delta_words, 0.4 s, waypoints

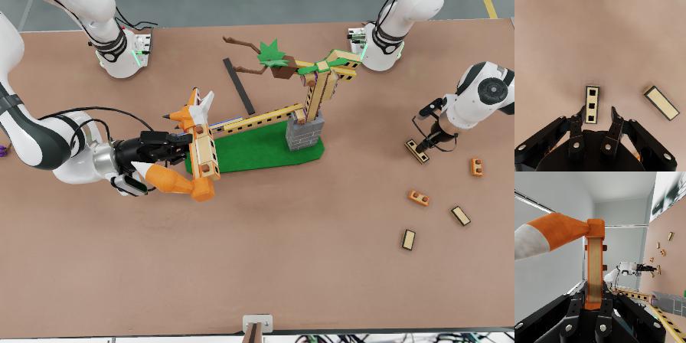R -161 620 296, 96 -27 7, 27 96 -5, 31. L 580 1006 461, 2 100 3, 83 -4 56, 55. Camera 1046, -2 94 34, 100 2 0

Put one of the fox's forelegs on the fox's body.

R right 0 tipaway 0 close 31 L left 12 up 6 near 16 tipnear 2 cw 2 tipleft 2 close 1
